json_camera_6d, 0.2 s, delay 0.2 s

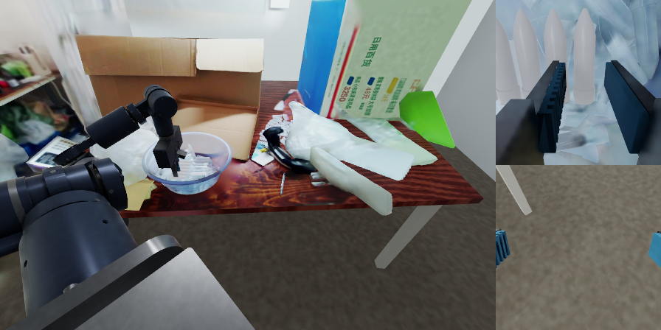R 684 543 463, 54 19 82, 67 49 -55, 92. L -280 25 832, -1 77 64, -2 64 -77, 24. Base. Head 47 40. Camera 640, 1 -77 -64
{"right": {"position": [0.684, 0.543, 0.463], "rotation": [0.506, -0.852, -0.135, 0.674, 0.488, -0.554], "gripper": 0.092}, "left": {"position": [-0.280, 0.025, 0.832], "rotation": [1.000, 0.019, -0.006, -0.017, 0.643, -0.766], "gripper": 0.024}, "base": [0.000, 0.000, 0.000], "head": [0.820, 0.698]}

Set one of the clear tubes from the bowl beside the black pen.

{"right": {"position": [0.683, 0.542, 0.463], "rotation": [0.506, -0.852, -0.135, 0.674, 0.488, -0.555], "gripper": 0.092}, "left": {"position": [-0.280, 0.031, 0.834], "rotation": [1.000, 0.019, -0.008, -0.018, 0.643, -0.766], "gripper": 0.023}, "base": [0.000, 0.000, 0.000], "head": [0.818, 0.698]}
